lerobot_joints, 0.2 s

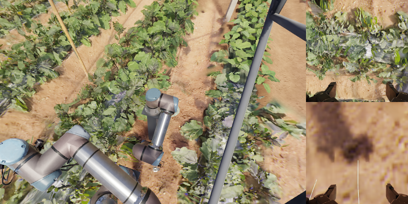R joints 178 27 89 -205 -90 6, -125 16 159, -1 0 -100, -99 14 1, 88. L joints 73 -127 113 -102 -82 -16, 366 362 1214, 46 -1 -89, -1 100 -1, 88. Camera -215 348 1941, 17 -52 -83, -95 -32 0
{"right_j1.pos": 178.0, "right_j2.pos": 26.5, "right_j3.pos": 88.5, "right_j4.pos": -204.8, "right_j5.pos": -89.6, "right_j6.pos": 6.5, "right_grip.pos": 100, "left_j1.pos": 72.8, "left_j2.pos": -126.5, "left_j3.pos": 112.6, "left_j4.pos": -101.5, "left_j5.pos": -82.4, "left_j6.pos": -15.9, "left_grip.pos": 100}

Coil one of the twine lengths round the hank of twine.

{"right_j1.pos": 177.5, "right_j2.pos": 26.9, "right_j3.pos": 88.3, "right_j4.pos": -204.9, "right_j5.pos": -89.6, "right_j6.pos": 6.0, "right_grip.pos": 100, "left_j1.pos": 72.8, "left_j2.pos": -126.5, "left_j3.pos": 112.6, "left_j4.pos": -101.5, "left_j5.pos": -82.4, "left_j6.pos": -15.9, "left_grip.pos": 100}
